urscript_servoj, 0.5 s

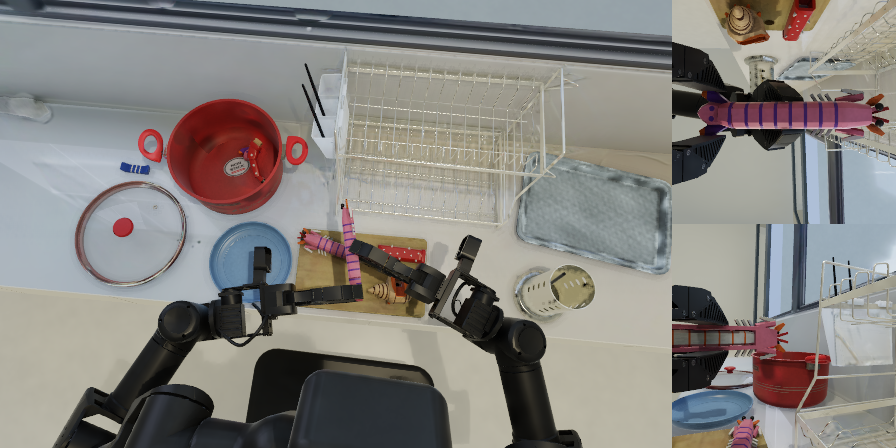R joints 11 -25 5 -120 -122 48 -12, 352 21 190, 35 94 0, 3 -1 -100, 29. L joints 23 38 -2 -126 118 52 -4, 267 9 184, 22 -98 2, -5 1 100, 50. Camera 147 35 1019, 29 4 -96, 13 -99 0
servoj([0.1988, -0.4386, 0.0843, -2.0882, -2.1336, 0.8356, -0.2074]) # right
rq_move(187) # right
servoj([0.3969, 0.6683, -0.0422, -2.1908, 2.0678, 0.9025, -0.0615]) # left
rq_move(137) # left

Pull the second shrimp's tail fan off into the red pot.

servoj([0.2016, -0.4375, 0.0830, -2.0891, -2.1299, 0.8315, -0.2032]) # right
rq_move(255) # right
servoj([0.4958, 0.6517, -0.0197, -2.2557, 2.0103, 0.9029, -0.0882]) # left
rq_move(240) # left
